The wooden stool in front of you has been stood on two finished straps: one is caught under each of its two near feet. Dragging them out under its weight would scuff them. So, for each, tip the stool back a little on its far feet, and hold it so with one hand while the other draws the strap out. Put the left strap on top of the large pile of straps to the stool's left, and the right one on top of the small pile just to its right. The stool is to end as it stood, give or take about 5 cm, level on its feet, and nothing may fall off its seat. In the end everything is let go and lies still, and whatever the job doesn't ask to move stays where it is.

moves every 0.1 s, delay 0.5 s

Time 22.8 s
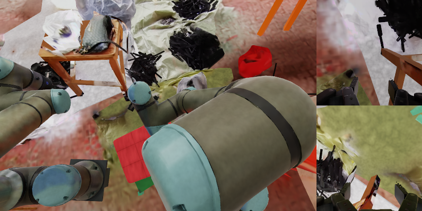C570 R467698332483593534452522415077 L382681331505598519491481598054

R485493495504497499500 L493495497499499497500
R485493495503497499500 L492494498499499496500
R486494495503497499500 L493495498499500497500
R486495497503497499500 L493495498499500496500
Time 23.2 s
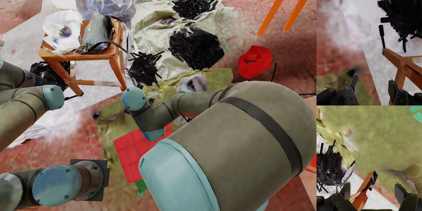C570 R463696330484591537455527415077 L380679330509598518490483598054

R485495499504497499500 L494495498500500497500
R484495500504497499500 L493494499500499496500
R484495500504497499500 L494495499500499497500
R485495500504497499500 L493495499500499496500
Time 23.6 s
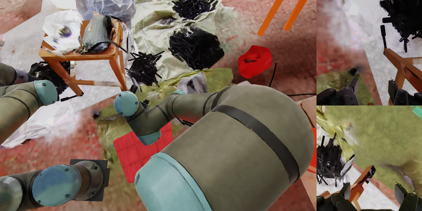C570 R458693328483590540459531414077 L377677329514598517488485598054

R485496500504497499500 L494496499500500497500
R487496500503497499500 L494496499500500497500
R488496500502498499500 L495496500499500498500
R490496500502498499500 L496497499499499498500
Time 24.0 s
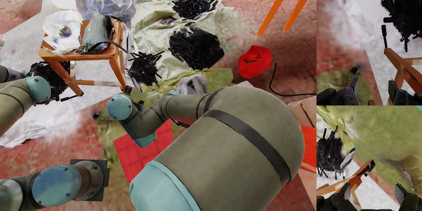C570 R453692327483588544463535414077 L375675328518597516487486598054

R492498500 L497498500
R493499500502498499500 L497498499501499498500
R493498501 L496497500
R492498501503498499500 L495496500501499497500
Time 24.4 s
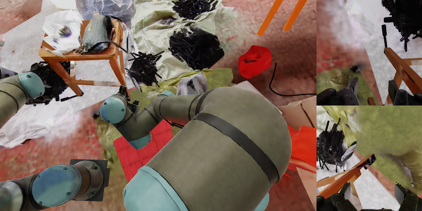C570 R448690327483587547466539414077 L373674328522596516487486598054

R493498501 L496497501
R493499501502498500500 L496498500501500497500
R494498501 L497498500
R494498501502498500500 L496498500501499498500
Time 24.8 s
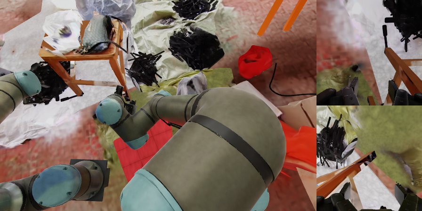C570 R445689327483586548468541415077 L371673328524596516485487598054

R495498500 L497498501
R496499500 L497498500
R496499500 L498498501501500499500
R496499501501499499500 L498498500
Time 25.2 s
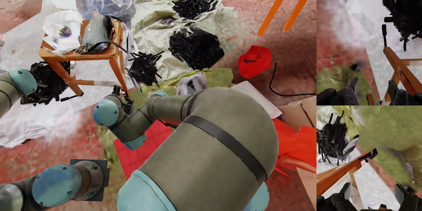C570 R442689328482585550470544415077 L370672328526595517484486598054

R496499501 L498498500
R497499500 L498499500500500499500
R497499500 L498499500
R497499500501499500500 L498499501501499499500
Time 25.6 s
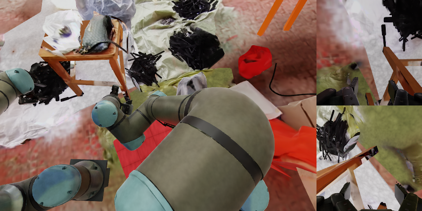C570 R441688328482584551472545415077 L369671328527594518483486598054

R497499501 L498498500
R497499500 L498499500
R497499500501500500500 L499499499500500499500
R496499500 L499499500
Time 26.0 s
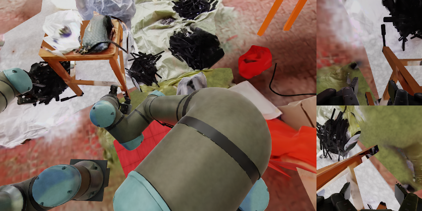C570 R440688328482584551473546415077 L368671328529594519483485597054

R496499500502499500500 L498499500500500498500
R497499500 L498499500
hold
hold
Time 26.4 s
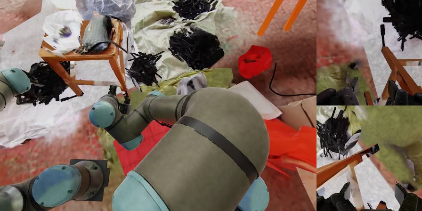C570 R439688328482583552473547416077 L368670328529594520482485597054

hold
hold
L498504503500499501500
L492517510498498502500
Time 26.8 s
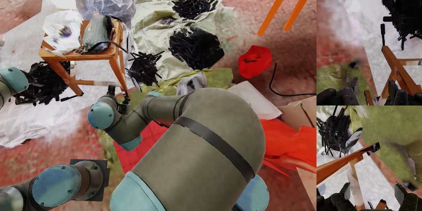C570 R438688328481583553474548416077 L367670328531593520482485597054

L485536520495497504500
L479556528492496506500
L476572532491494509500
L475584532490493510500
L476592529490493511500
L479594524491493511500
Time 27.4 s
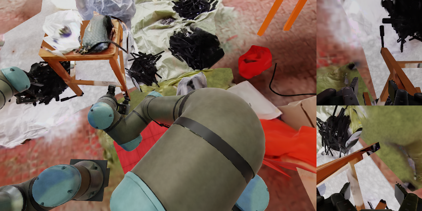C570 R438688328481583553474548416077 L365673330529594519481486597054

L483590517492494511500
L488579510494494510500
L492563505495496508500
L496540501497497505500
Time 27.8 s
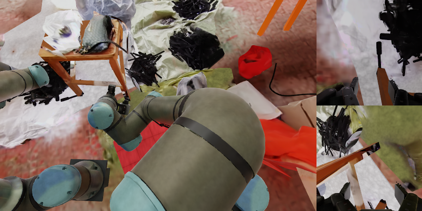C570 R438688328481583553474548416077 L357700341517598510475494597054

L498518500
L500504500
hold
hold
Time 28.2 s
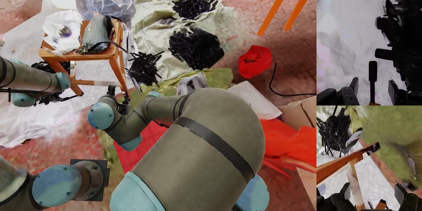C570 R438688328481583553474548416077 L351731347504600502468499595054

hold
hold
R493503509501498499500
R475510530506494498500
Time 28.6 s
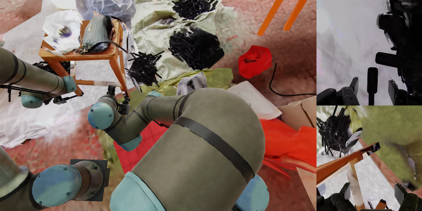C570 R438688328481583553474548416077 L350738348500600500466500594054

R456521555512489496500
R447531567516486495500
R453535562516487494500
R469528543511491496500
R487515520505496498500
R497504506
hold
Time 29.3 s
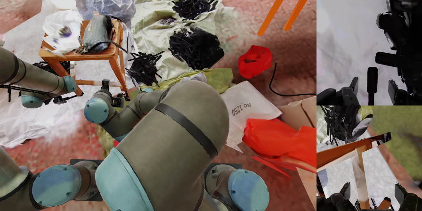C570 R427692341479578559483557419077 L350738348500600500466500594054

hold
hold
hold
L500501500500500500477
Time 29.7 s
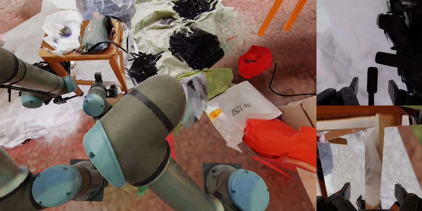C570 R417701355476571566494567426077 L350738348500600500466500594054

R500501501 L499502499500500500477
R500501502500500500490 L499502499500500500478
R500502502500500500490 L499502499500500500494
R499501502500500500480 L500502499
R499502501500500500490 L500503499
R499501502500500500480 L500502499
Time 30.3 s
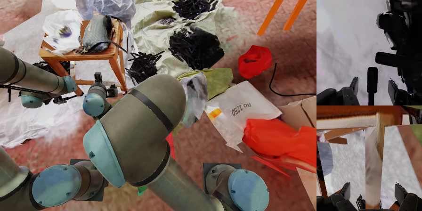C570 R417701355476571566494567426077 L350738348500600500466500594045

R500502501500500500490 L499502499
R500501502501500500484 L499502499
R500501501500500500494 L499503499
R499501502500500500494 L500502499
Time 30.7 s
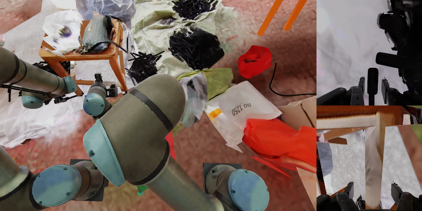C570 R417702355476571566494567426061 L350739347500600500466500594031

R499501502 L500501500
R499500502 L500501500
R500501501 L500502499
R499501501
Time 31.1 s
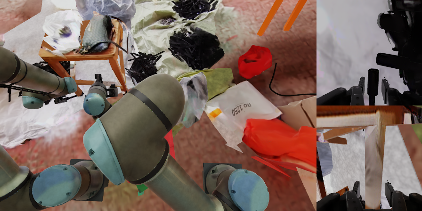C570 R417702356476571566495567426043 L350740347500600500466500594031

R499501502 L500501500
R499501502 L500501500
R500501502
R500502501 L500501500
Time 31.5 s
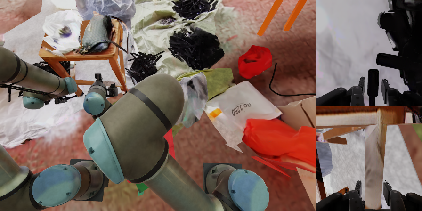C570 R417703356476571566495567426040 L350740347500600500466500594031

R500502501
R499501502 L500501500
R499501502 L500501500
R499501502 L500502500
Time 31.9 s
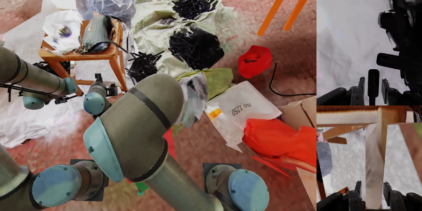C570 R416703357476571566495567426040 L350741347500600500466500594031

R500502501
R500501501
R500502501
hold
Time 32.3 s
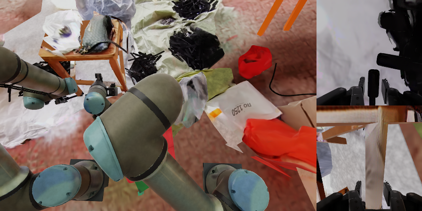C570 R416704358476571566494567426040 L350741347500600500466500594031

R499501501 L500501500
hold
hold
L500501500
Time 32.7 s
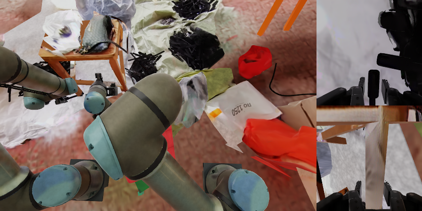C570 R416705358476571566495567426040 L350741347500600500466500594031

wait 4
L500499500
L500498499
L500497499
L500498499
hold
hold
hold
R500497500
R501494500499500500500
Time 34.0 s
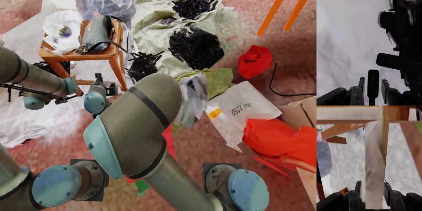C570 R416705358476571566495567426040 L350741347500600500466500594031

R501492501498500500500
R501493503
R501492504497500500500
R501489506497500501500
R500486508497501501500
R499484509498501502500
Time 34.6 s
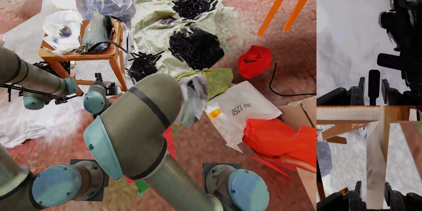C570 R416704358476572565495566425040 L350741347500600500466500594031

R498483509498501501500
R499483509
R499486508499500501500
R499489506
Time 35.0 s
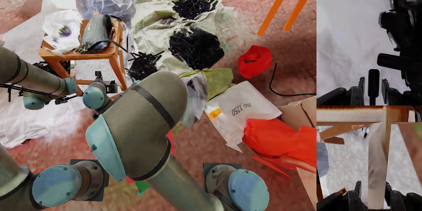C570 R417703359476575561495562422040 L350741347500600500466500594031

R499491505
R498491504
R498492504
R498492504
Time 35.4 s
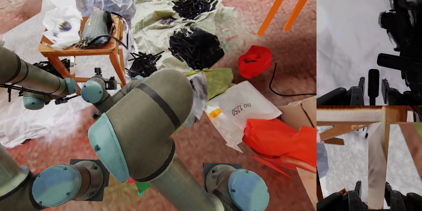C570 R417700360476577559495560420040 L350741347500600500466500594031

R498492504
R499492504
R499492504
R499492504
R498493504
R498493504
R498493504
R499493503 L500501500
R499493503
R499493503
R499493503 L500501500500500500469
R499493503 L500501500500500500469
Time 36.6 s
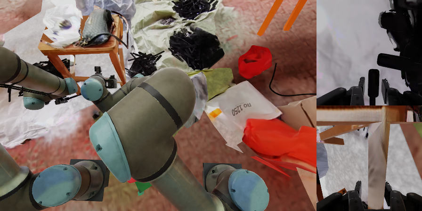C570 R417699361476578558495559419040 L350741347500600500466500594031

R499493503 L500501500500500500470
R499493503 L500500500500500500483
R499493503 L500499498500500500483
R499493503 L500497497500500500483
R499493503 L499497491
R499493503 L498497487
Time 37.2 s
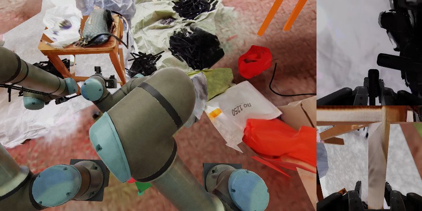C570 R417699361476578558495559419040 L350741347500600500466500594017

R499493503 L497498484
R499493503 L498498487
R499493503 L497497488
R499493503 L496496487
R499493503 L495494486
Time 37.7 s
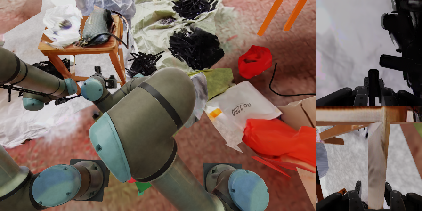C570 R417699361476578558495559419040 L350741345500600500466500594017

R499493503 L495495487
R499493503 L488485488500500496490
R499493503 L481475488500500492490
R499493503 L476466489500500489490
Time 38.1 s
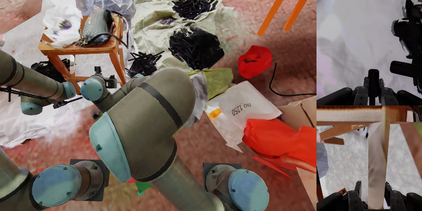C570 R417699361476578558495559419040 L349740340501600500466500594017

R499493503 L476466491500500489490
R499493503 L475466491500500490490
R499493503 L474466491500500490490
R499493503 L484478494500500494490
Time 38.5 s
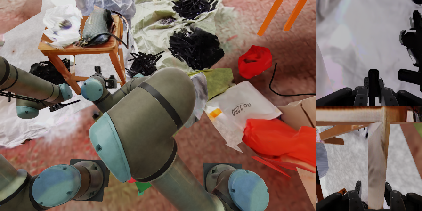C570 R417699361476578558495559419040 L346737334503600499466502594017

R499493503 L493490499
R499493503
R499493503
R499493503
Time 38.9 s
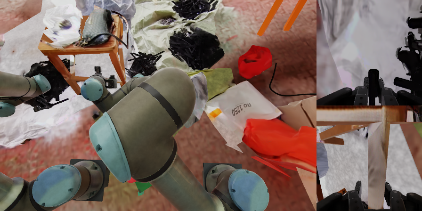C570 R417699361476578558495559419040 L337725330517599499467507594017

R499493503
R499493503
R499493503
R499493503 L496500506
R499493503 L485502521500500501490
R499493503 L470504541500500503490
R499493503 L458507558500500504490
R499493503 L452508568500500505490
R499493503 L450509571500500505490
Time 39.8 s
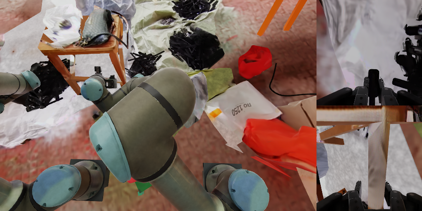C570 R417699361476578558495559419040 L334721330521598499467508594017

R499493503 L453508568500500505490
R499493503 L459508560500500505490
R499493503 L469507547500500504490
R499493503 L480505530
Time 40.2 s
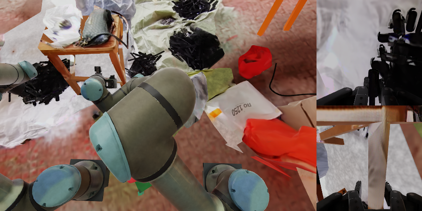C570 R417699361476578558495559419040 L323722346517599499467506594017

R499493503 L492503513
R499493503 L498502502
R499493503 L501502499
R499493503 L500502499
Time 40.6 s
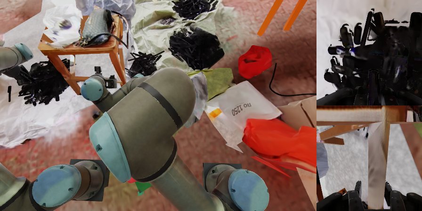C570 R417699361476578558495559419040 L306724370510599500466504594017

R499493503
R499493503 L500502499
R499493503
R499493503
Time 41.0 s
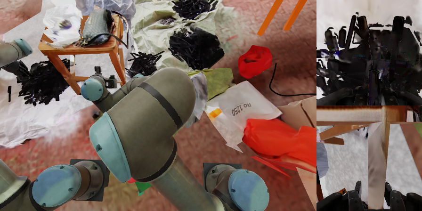C570 R417699361476578558495559419040 L303725375509600500466503594017

R499493503
R499493503
R499493503
R499497501503500501500 L500502500
R498501499504500501500 L500505500
R498505497505500501500 L500506500
R499508496505501500500 L500507501
R499506497505501500500 L500505501
R499505498505500500500 L500505500
R499503499504500501500 L500502501
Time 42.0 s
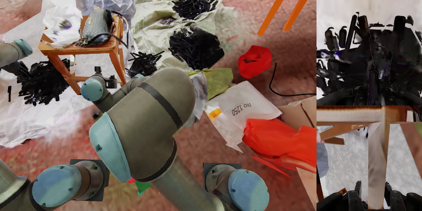C570 R417699361475577559495560420040 L303726375509600499466504594017

R500506497 L500502500
R500506497501500500540 L500501500500500500526
R500504497501500499540 L499501500500500500526
R501500498501500499540 L500501500500500500526
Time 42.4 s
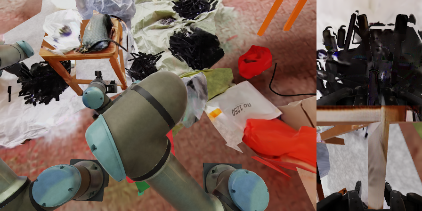C570 R416703359476574563495564423040 L303728375509600499466504594017

R501499497500500500532 L500500500500500500517
R503494494500500500519 L500493500
R503489491500500500506 L500486500
R506480484 L496474497500500500540
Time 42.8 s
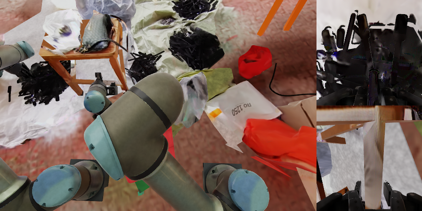C570 R416704358475572565494566425048 L303729375509600500466504594022

R507475479 L492467493500500500540
R508470474 L487462489500500500540
R507469474 L484461488500500501531
R506473478 L486468489500500501517
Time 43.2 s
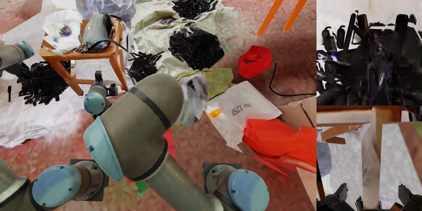C570 R417703357476572565495566425087 L303728375509600499466504594043

R504478483 L489474491500500501505
R502489492 L494486496
R501495496 L497492499
L499498501
